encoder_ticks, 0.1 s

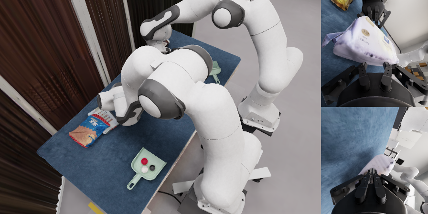R joints -6 46 9 -91 27 86 46, 486 -99 85, -70 51 -50, -63 -11 77, 1. L joints -3 30 -2 -120 -58 108 49, 453 24 81, -36 -79 -50, -67 -15 72, 50. Camera 75 522 936, 32 -45 -83, -81 -58 0
1977,2571,2154,1013,2352,3021,2572,1,2014,2390,2021,680,1393,3272,2603,50

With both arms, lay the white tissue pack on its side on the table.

1981,2594,2159,1025,2353,3012,2580,0,2012,2421,2013,701,1378,3268,2599,50
